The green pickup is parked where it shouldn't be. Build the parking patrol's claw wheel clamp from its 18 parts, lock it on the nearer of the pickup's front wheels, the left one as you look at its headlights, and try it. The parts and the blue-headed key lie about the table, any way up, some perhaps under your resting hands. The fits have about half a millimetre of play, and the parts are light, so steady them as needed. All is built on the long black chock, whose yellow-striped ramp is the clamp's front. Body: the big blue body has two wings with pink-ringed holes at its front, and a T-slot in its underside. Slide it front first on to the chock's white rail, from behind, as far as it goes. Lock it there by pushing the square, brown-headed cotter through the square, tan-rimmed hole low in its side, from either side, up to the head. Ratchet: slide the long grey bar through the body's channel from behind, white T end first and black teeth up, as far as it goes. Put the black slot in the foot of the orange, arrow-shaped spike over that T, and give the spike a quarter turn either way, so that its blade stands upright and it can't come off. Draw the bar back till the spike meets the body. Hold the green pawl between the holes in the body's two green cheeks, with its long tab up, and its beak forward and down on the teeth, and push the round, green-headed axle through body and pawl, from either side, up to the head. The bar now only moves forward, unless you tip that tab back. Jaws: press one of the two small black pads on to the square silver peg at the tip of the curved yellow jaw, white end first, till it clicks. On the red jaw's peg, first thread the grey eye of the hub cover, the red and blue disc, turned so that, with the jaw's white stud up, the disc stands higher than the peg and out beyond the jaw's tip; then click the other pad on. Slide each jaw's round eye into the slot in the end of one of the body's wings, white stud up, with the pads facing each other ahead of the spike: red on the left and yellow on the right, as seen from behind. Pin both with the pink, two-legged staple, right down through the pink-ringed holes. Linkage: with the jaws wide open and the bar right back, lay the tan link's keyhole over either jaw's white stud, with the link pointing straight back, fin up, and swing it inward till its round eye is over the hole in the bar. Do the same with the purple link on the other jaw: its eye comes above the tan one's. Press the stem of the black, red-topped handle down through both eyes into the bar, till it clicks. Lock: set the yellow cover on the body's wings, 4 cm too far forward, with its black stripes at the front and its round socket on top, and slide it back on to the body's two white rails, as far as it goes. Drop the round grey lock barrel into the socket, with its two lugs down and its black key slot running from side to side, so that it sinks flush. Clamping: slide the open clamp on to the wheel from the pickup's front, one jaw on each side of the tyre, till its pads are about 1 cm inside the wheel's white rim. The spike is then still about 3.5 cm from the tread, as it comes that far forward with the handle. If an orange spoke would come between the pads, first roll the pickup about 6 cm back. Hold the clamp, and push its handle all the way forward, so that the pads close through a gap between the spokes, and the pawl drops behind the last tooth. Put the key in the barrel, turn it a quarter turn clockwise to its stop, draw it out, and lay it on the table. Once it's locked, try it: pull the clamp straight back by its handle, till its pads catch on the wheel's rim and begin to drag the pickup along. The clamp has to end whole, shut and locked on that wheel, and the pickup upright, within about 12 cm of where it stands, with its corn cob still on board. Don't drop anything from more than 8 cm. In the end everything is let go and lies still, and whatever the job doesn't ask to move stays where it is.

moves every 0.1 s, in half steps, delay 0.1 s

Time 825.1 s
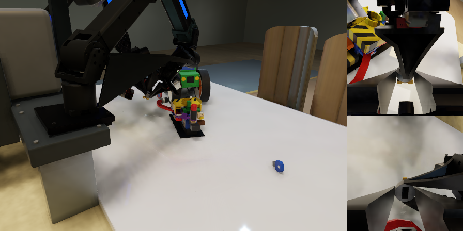C522 R476569472435576507448449569027 L478569472548550428442456431027

R502498504503498497489
R502498504
R502498504
R502498504
R502498504
R503498503
R503498503
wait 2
L500498500500500500514
L501498498500500500511
L500500500500500500506
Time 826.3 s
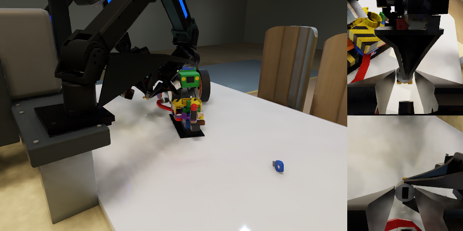C522 R477569472436576507448450569027 L478568472548549427442456432033

L499506502
L499506502
L499508502
L499508502
L499508502
L499508502
L497508500
L496508502
L497508503
L497508500
L497508500
L496508502
L496508502
L496508502
L497508500
L497508500
L490502512
L484496520
L481492523
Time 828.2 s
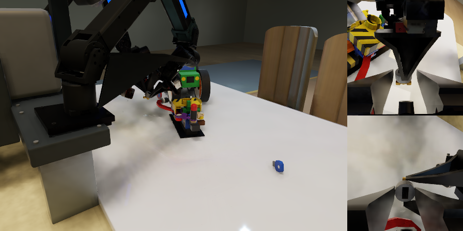C522 R477569472436576507447449568027 L478567473549549427442456432037

L486496514
L488498511
L490498510
L488496511
L488496511
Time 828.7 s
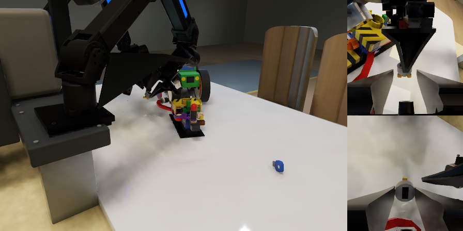C522 R477569472436576507447449568027 L476565476549549428442456431037

L489496514
L490498510
L492502504
L494504501
L497504500
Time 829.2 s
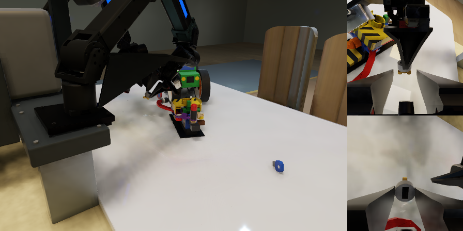C522 R477569472436576507447449568027 L474564478549549428442456431037

L497504500
L497504500
L496506499
L496506499
L497504500
L497504500
L497504500
L497504500
L497504500
L497504500
L497504500
R521496496494510488490 L491494518517500495500
R539490493490520477490 L484484536530500491500
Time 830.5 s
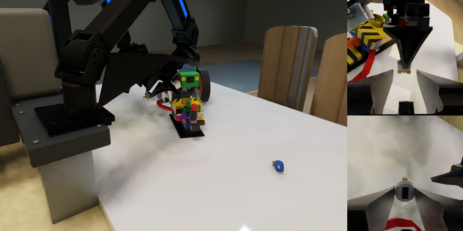C522 R477569472436577507447450569027 L474564478549550428442457431037

R556488488485528470490 L479478548540502489500
R560492487484530469490 L474480548542502490500
R561494485484530469490 L468482546543504491500
R560494487485530467490 L467482548543504491500
R560492487484530466490 L464482548543506494500
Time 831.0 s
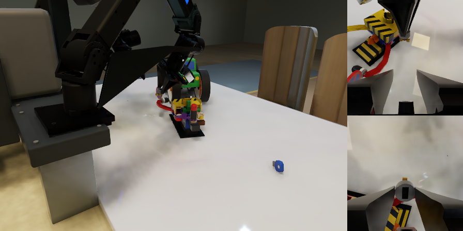C522 R489565470456589511453467582027 L468558488553565445438485423037

R561492485484530466490 L462484547544506497500
R561492485484530466490 L458484546545508498500
R562492483484530466490 L455484546545508498500
R562490483484530466490 L452484546544508500500
R564490485484530466490 L448484545544508502500
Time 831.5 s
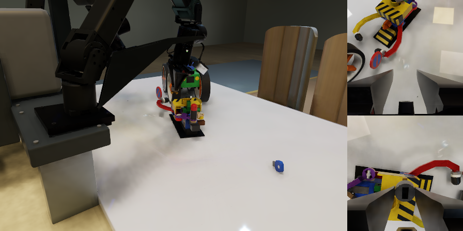C522 R501562468482598507467487593027 L459553498553578467434513426037

R553510489489524473490 L446484544545510505500
R540530489491520480490 L444484544546510506500
R525528492493512487490 L440486542545510508500
R513518493493506492490 L439486541545510511500
R508508493497502495490 L436486538544510512500
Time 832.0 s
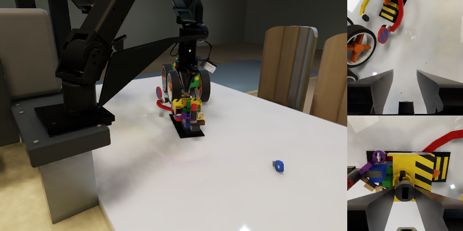C522 R509564466497600503478497598027 L445549507549587491429534438037

R507508495 L436486538543510514500
R507508495 L457494527530508511500
R507506495 L464494522524506512500
R507506495 L462492521524506512500
R507506495 L460492524525504510500
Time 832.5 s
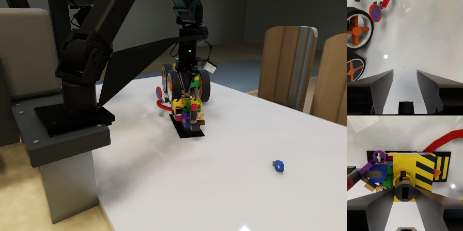C522 R509564466497600502479497598027 L434546512541591509422540452037

R507506495 L470494522521504509500
R507506495 L475494518517504508500
R507506495 L479494516515504507500
R504506495 L482494513513502506500
R503504497 L484494513513502506500
